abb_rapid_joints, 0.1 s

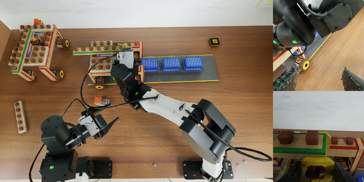R joints 48 116 75 22 38 17, 449 98 186, 96 14 -26, 12 -99 -7, 36. L joints 7 25 22 -22 58 34, 195 131 224, 59 -77 -22, -80 -55 -22, 53. Camera 60 36 785, 36 1 -93, 0 -100 -1
T_ROB_R: MoveAbsJ [47.8,116.3,75.1,22.0,38.2,16.7], vmax, fine, tool0;
T_ROB_R: g_MoveTo 35.9;
T_ROB_L: MoveAbsJ [6.8,25.2,22.0,-21.6,57.6,34.2], vmax, fine, tool0;
T_ROB_L: g_MoveTo 52.9;

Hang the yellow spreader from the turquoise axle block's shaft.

T_ROB_R: MoveAbsJ [47.9,117.8,75.1,22.3,38.7,16.6], vmax, fine, tool0;
T_ROB_R: g_MoveTo 0.0;
T_ROB_L: g_MoveTo 53.0;
